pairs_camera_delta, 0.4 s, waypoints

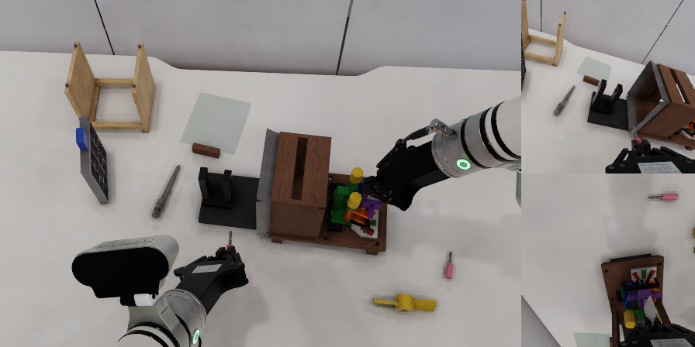R 145 17 722, -49 28 83, -23 87 -43, 6. L -43 104 699, 28 -29 92, 94 -13 -32, 8. Camera 776, 0 -46 -89

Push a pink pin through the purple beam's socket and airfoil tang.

R: position x=+0 y=+0 z=+0 rotation rx=+0.0 ry=+0.1 rz=-0.1 grip=-6 | L: position x=+138 y=-6 z=+8 rotation rx=+2.1 ry=+19.0 rz=-3.5 grip=-8
